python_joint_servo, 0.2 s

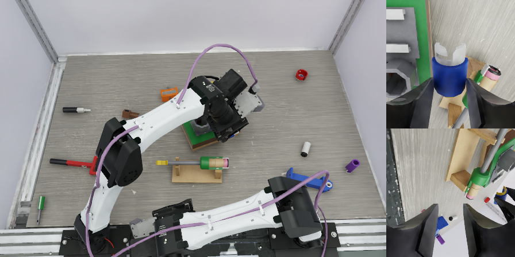R joints 99 113 92 -74 40 -2, 58 30 133, 64 5 -77, 74 21 63, 32. L joints -52 123 117 -60 8 17, 288 -82 135, 14 -40 -91, -94 -34 1, 41. Camera -182 16 959, 51 -1 -86, -3 -100 -1
right.servo_j([1.728, 1.972, 1.607, -1.284, 0.696, -0.038])
right.gripper.move(0.032)
left.servo_j([-0.911, 2.153, 2.041, -1.044, 0.133, 0.290])
left.gripper.move(0.041)

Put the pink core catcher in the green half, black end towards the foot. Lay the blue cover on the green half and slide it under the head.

right.servo_j([1.727, 1.967, 1.606, -1.280, 0.691, -0.038])
left.servo_j([-1.030, 2.013, 1.863, -0.968, -0.048, 0.366])
left.gripper.move(0.029)
